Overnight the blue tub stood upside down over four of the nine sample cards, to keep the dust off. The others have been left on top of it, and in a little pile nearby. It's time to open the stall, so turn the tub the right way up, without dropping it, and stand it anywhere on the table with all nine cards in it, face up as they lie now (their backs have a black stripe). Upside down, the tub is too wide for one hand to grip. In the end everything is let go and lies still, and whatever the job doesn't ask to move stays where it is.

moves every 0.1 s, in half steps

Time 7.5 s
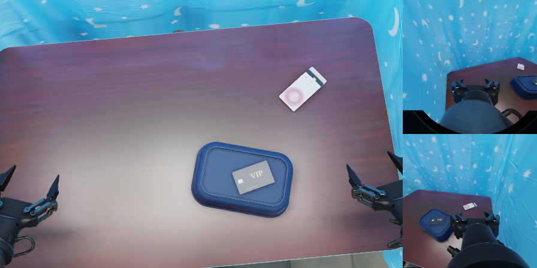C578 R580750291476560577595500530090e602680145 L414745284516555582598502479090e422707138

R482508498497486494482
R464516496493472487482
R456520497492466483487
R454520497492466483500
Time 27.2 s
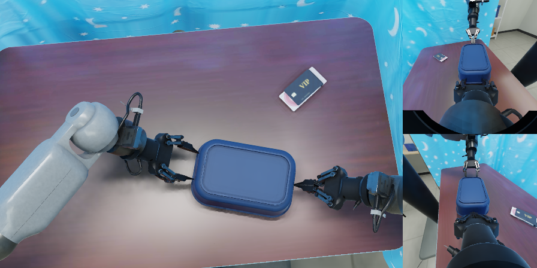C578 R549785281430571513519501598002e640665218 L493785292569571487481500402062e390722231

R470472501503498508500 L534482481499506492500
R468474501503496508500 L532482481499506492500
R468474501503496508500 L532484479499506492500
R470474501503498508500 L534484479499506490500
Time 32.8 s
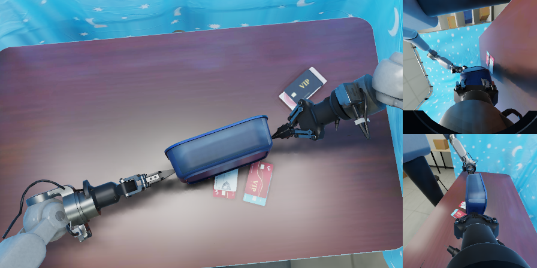C578 R534773306433570477467500595002e619651271 L480773288595501533494599514063e381717197

R452488519497496508500 L502484536533516508500
R454490521499498508500 L501484544533516510500
R454490521499498508500 L503484545531518509500
R454490521497500508500 L503484547531520509500
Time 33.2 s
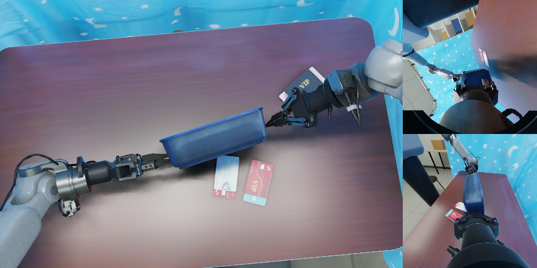C578 R531774313432570478469500595002e615652276 L477774296598506521486592536063e382719207

R454490521497502506500 L505484547531520509500
R456492521499504506500e489516513 L507484549531522509500
R454490521499504508500e489518511 L507484549531522509500
R456490521499504508500 L509484551531522509500
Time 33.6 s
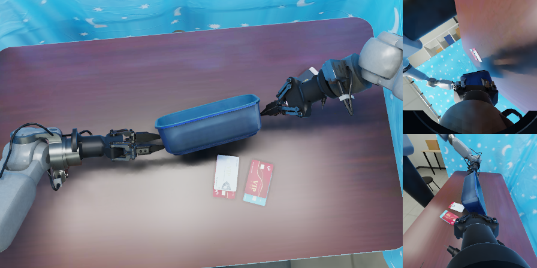C578 R528775319431570481473500596002e613655279 L474775305598515509483580557063e384719220

R456492521499504508500 L513486550531522509500
R453492523499506508500 L513486550531522509500
R454492521499506508500 L515486548531522509500
R454492519499506506500 L517486546531522507500
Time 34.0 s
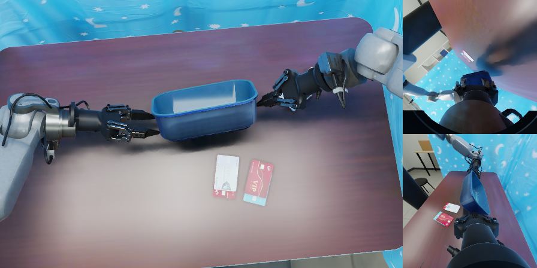C578 R526777326430570485480500598002e610657281 L471776315597526500483564575063e387718234

R454492521499506506500 L520486542529522509500e517480572
R454492521499506508500 L520488538529522509500e513476568
R454492521501506508505 L522490537531522509500
R454492519501504508505 L527494531531520509500
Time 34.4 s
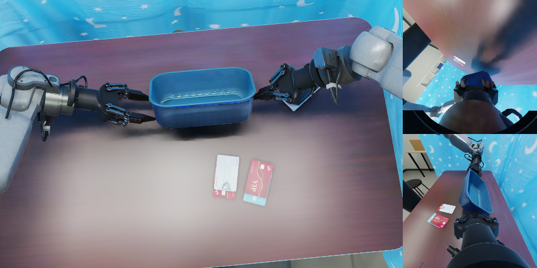C578 R525780330430570490486500599002e608659283 L468778325592538495486545588063e389714245

R454492519501504508505 L527494527533520512500
R454494517501504508505 L530494523533518512500
R454494515501504508500 L532494521533516510500
R457496512499504508500 L537496514533514510500e493480513
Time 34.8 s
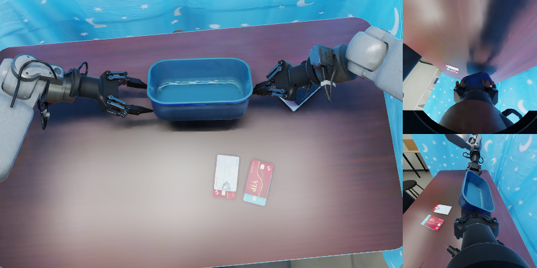C578 R523783334429570493491500600002e606661284 L467781331586551498489522597063e389711249

R457498508499502508500 L537496508535514510500e485478506
R458504502501500508500 L536502498535512510500
R460510502501498508500 L537508492535510510500
R462522498499496508500 L538522486520508504500
